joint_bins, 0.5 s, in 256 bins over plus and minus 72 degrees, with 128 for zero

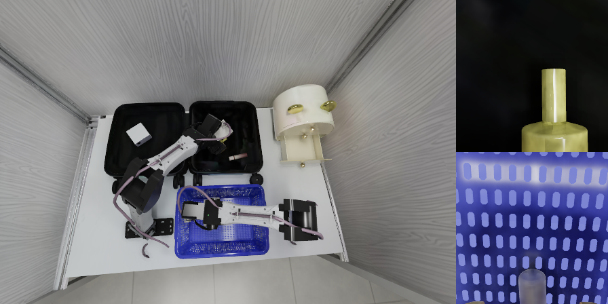R joints 82 107 76 -55 0 -9, 49 43 52, 0 8 -100, 100 1 0, 39. L joints -38 118 83 -29 8 19, 366 -4 40, 25 -37 -89, -85 -52 -3, 58. Camera 58 1 881, 29 -5 -96, -7 -100 4

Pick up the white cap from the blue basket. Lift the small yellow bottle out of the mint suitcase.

128 133 128 129 128 128 108 129 132 128 130 128 127 157
